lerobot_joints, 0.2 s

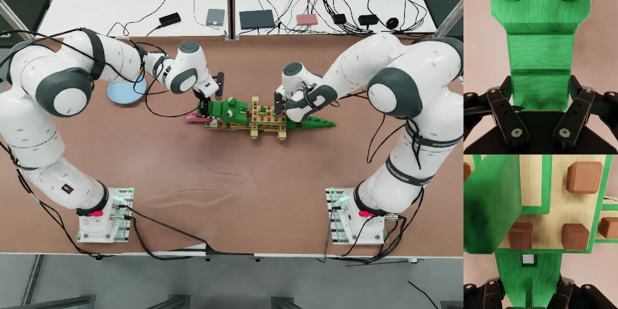R joints 46 16 -14 -139 -16 145 -41, 395 -320 32, -2 -25 -97, 100 -5 0, 59. L joints -33 20 -11 -121 0 143 49, 418 105 105, -2 -8 -100, -100 6 1, 75. Camera -268 -27 1087, 42 2 -91, 0 -100 -2
{"right_j1.pos": 46.3, "right_j2.pos": 15.9, "right_j3.pos": -14.2, "right_j4.pos": -139.3, "right_j5.pos": -16.3, "right_j6.pos": 144.6, "right_j7.pos": -40.6, "right_grip.pos": 67, "left_j1.pos": -32.7, "left_j2.pos": 19.5, "left_j3.pos": -10.8, "left_j4.pos": -120.7, "left_j5.pos": 0.2, "left_j6.pos": 142.7, "left_j7.pos": 49.1, "left_grip.pos": 85}

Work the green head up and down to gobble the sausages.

{"right_j1.pos": 45.3, "right_j2.pos": 12.8, "right_j3.pos": -17.2, "right_j4.pos": -143.9, "right_j5.pos": -18.8, "right_j6.pos": 146.3, "right_j7.pos": -42.2, "right_grip.pos": 21, "left_j1.pos": -34.4, "left_j2.pos": 19.2, "left_j3.pos": -10.0, "left_j4.pos": -119.5, "left_j5.pos": 3.2, "left_j6.pos": 140.8, "left_j7.pos": 45.8, "left_grip.pos": 40}
